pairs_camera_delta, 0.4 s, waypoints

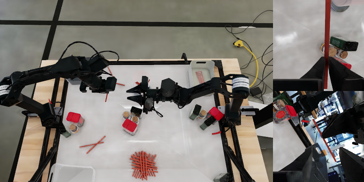R -34 17 940, -100 0 9, -6 -78 -63, 33. L -142 5 950, 42 43 80, 89 -4 -45, 4. Camera 1049, -1 -42 -91

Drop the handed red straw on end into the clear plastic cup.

R: position x=-21 y=+19 z=-27 rotation rx=+15.5 ry=-1.8 rz=-1.3 grip=+1 | L: position x=+35 y=-3 z=-29 rotation rx=-1.9 ry=+4.8 rz=-7.8 grip=-4
